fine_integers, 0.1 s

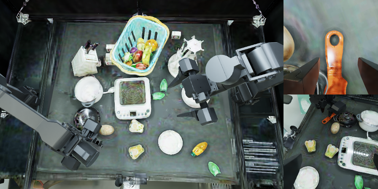R -86 -123 306, -18 72 -67, 97 25 1, 86. L -197 191 52, -6 -11 -99, -88 47 0, 45. Camera -241 -23 878, 29 0 -96, -2 -100 -1
-8573,-12325,30575,-14695,-19058,-6664,8585,-19679,19132,5211,15609,-26033,974,4492

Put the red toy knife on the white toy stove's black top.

-8573,-12327,30580,-14687,-19049,-6672,8585,-19564,19207,4651,15633,-26055,948,4542
